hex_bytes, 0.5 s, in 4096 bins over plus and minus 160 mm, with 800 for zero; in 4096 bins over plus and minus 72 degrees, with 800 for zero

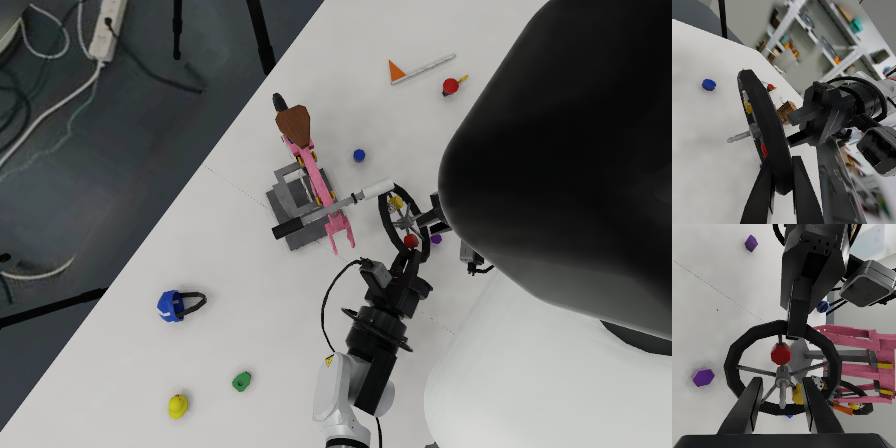R 175 792 128, -76 59 -28, -64 -75 18, 40. L 136 794 69, 36 9 93, 67 -72 -19, 16. Camera 928, 0 99 16, 100 0 0

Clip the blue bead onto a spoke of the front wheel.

21F87579E832601BEB88A800800800800800800FFF
